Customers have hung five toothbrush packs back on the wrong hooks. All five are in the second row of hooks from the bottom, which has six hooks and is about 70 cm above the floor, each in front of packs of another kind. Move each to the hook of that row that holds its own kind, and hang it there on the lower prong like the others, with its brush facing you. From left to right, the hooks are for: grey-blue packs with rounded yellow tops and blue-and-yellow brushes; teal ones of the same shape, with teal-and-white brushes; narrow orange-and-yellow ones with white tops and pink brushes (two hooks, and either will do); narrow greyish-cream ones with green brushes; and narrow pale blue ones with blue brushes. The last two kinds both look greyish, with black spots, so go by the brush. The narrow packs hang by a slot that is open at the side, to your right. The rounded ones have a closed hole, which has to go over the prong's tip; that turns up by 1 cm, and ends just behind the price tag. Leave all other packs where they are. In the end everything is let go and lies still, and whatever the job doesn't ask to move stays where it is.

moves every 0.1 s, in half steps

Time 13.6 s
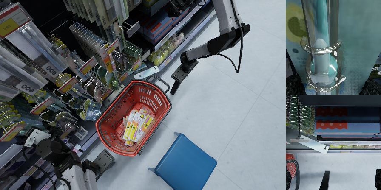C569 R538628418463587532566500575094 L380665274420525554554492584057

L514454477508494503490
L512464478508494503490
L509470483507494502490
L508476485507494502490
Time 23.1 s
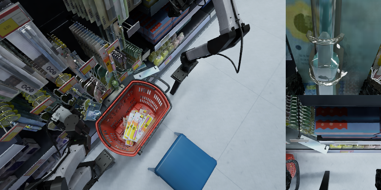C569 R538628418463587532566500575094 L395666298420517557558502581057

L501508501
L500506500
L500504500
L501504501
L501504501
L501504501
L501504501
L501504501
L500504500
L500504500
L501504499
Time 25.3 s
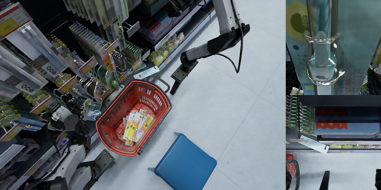C569 R538628418463587532566500575094 L396666298420518558559503580083

L526524439489484494500
L536530421488480492500
L550524430489482494500
L558514442492484497500
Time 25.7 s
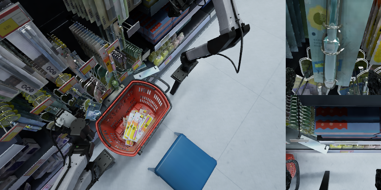C569 R538628418463587532566500575094 L405664292421519558559500581083

L545514454490486498500
L536506478493488501500
L534498502496492501500
L546498521497498503500
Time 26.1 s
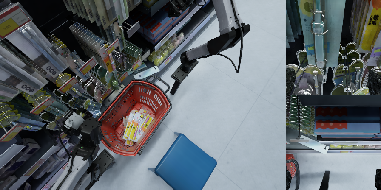C569 R538628418463587532566500575094 L413664291422521559560500580083

L552498531497502503500
L549498539497502503500
L540492542499500501500
L532488541501498501500
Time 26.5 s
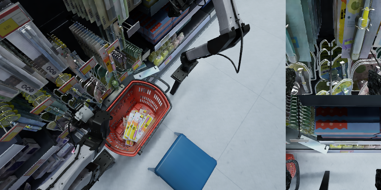C569 R538628418463587532566500575094 L423665300427523564566502575083

L528492534501498501500
L519496521
L508494520503496503500
L499492520503494503500
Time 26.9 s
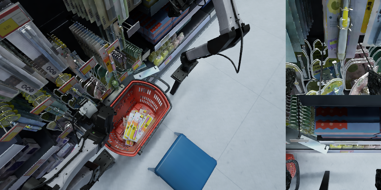C569 R538628418463587532566500575094 L426665304428524565567502574083

L499492523503494503500
L500488524504496502500
L497490524
L496492517
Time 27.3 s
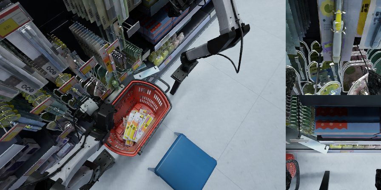C569 R538628418463587532566500575094 L427664308428523565567502574083

L494494517
L491494517
L488494516
L494496514
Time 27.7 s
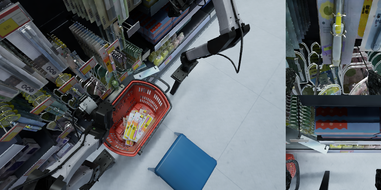C569 R538628418463587532566500575094 L426664309427523565567502574083

L497496511
L500496508
L500498508
L498498507
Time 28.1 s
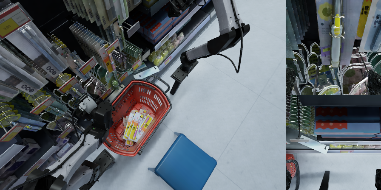C569 R538628418463587532566500575094 L426664309428523565567502574083

L498498507
L498498507
L498498507
L498498507
L498498507
L498498507
L498498504
hold
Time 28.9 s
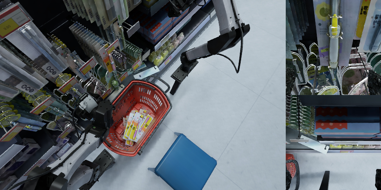C569 R538628418463587532566500575094 L426664310427523565567502574083

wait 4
L497498500
L496498498
L497498497
hold
hold
L497496508503500500500
L495492521506504500500
L480496540506504500500
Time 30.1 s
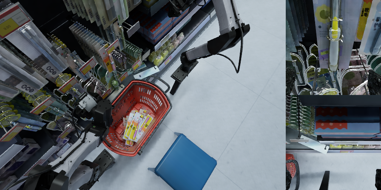C569 R538628418463587532566500575094 L424664312427522564566501575083

L470498557504506502500
L463502563503508500500
L463498563503510500500
L468496554504510499500
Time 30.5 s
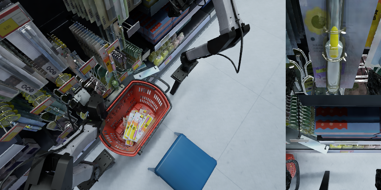C569 R538628418463587532566500575094 L417665318425521562564502577083

L472496547501510499500
L486496535501508499500
L492498527501508499500
L502500517501508499500
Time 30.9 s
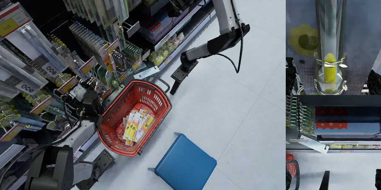C569 R538628418463587532566500575094 L412665323425521563564501576083

L504502510500506500500
L505502509501506499460
L507502507501506499460
L507502507501506499460
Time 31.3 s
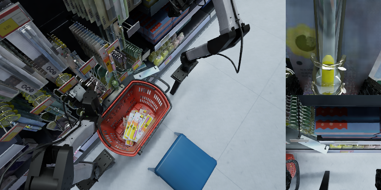C569 R538628418463587532566500575094 L412665324425521563565501576057

L507502507500506500460
L505502506499506499460
L505502506499506499460
L509498492499500499490
L511492476499496499490
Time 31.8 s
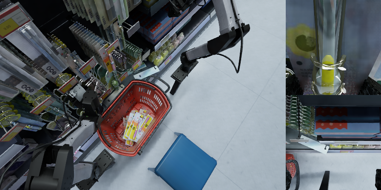C569 R538628418463587532566500575094 L411665324425521563564501576057

L522494459494496500490
L529498446493494501490
L532498443493496501490
L528502445493496501490
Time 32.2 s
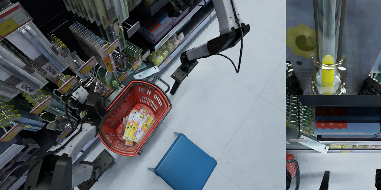C569 R538628418463587532566500575094 L416663319425522562564503577057

L522492453
L522482459500496500490
L520482460
L517488463
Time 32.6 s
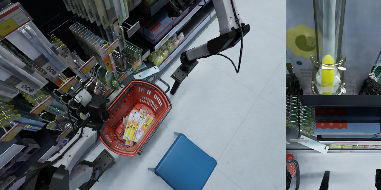C569 R538628418463587532566500575094 L420661316425522563565503576057

L509496465
L507502469
L510502472500498500490
L507502475
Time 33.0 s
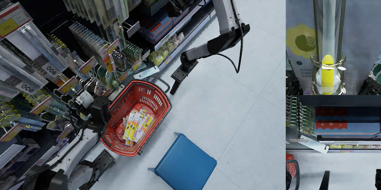C569 R538628418463587532566500575094 L422660314425522563565502576057

L502502479
L498502480
L498504480
L498504486
L500504492500500500490
L500504497
L501504499
L504504499
L504504499
L504504499
L504504499
L504504499
L504504499
L503504497
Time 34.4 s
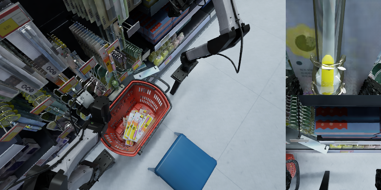C569 R538628418463587532566500575094 L423660314425522563565502576057

L501504499
L500504497
L500504497
L500504497
L500504497
L500504497
L506516497500504497490
L511530498502506496490
L515550492500506492490
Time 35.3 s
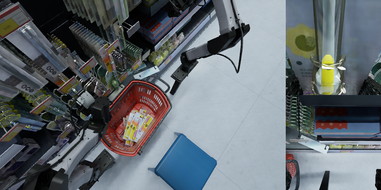C569 R538628418463587532566500575094 L423661314426522563565501576057

L515566489498506489490
L511570468492508488490
L505570449488508487490
L488558433485506489490
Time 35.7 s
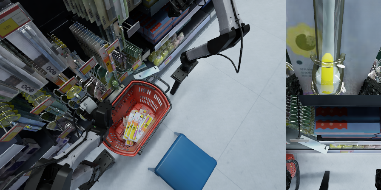C569 R538628418463587532566500575094 L424672309428527563566502575057

L472540425483506491490
L465530426483506494490
L458534424482508495490
L457540423476512497490
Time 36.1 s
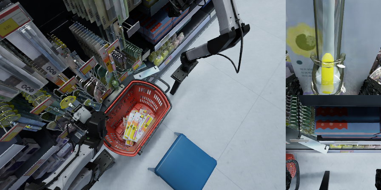C569 R538628418463587532566500575094 L418674298430531564567501574057

L457544420475514499490
L458536422475514496490
L461534422476514492490
L472534434476514492490
